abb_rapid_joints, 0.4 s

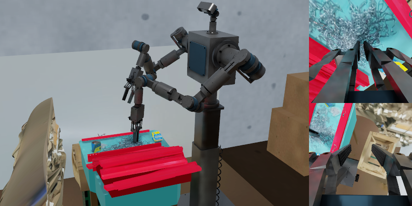R joints 141 -66 -110 -111 43 121 22, 453 -261 173, 41 11 -90, 26 -97 0, 58. L joints -130 -106 151 -67 -27 94 -14, 484 37 34, 6 -7 -100, -75 -66 0, 11. Camera 982 1739 908, -32 -88 -34, -94 34 0
T_ROB_R: MoveAbsJ [140.7,-66.1,-109.9,-111.0,43.0,121.0,21.6], vmax, fine, tool0;
T_ROB_R: g_MoveTo 58.5;
T_ROB_L: MoveAbsJ [-130.1,-105.5,150.9,-66.6,-26.6,94.3,-14.2], vmax, fine, tool0;
T_ROB_L: g_MoveTo 10.8;

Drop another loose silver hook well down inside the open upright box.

T_ROB_R: g_MoveTo 59.7;
T_ROB_L: MoveAbsJ [-130.3,-105.6,150.7,-67.0,-26.7,95.0,-14.3], vmax, fine, tool0;
T_ROB_L: g_MoveTo 5.4;
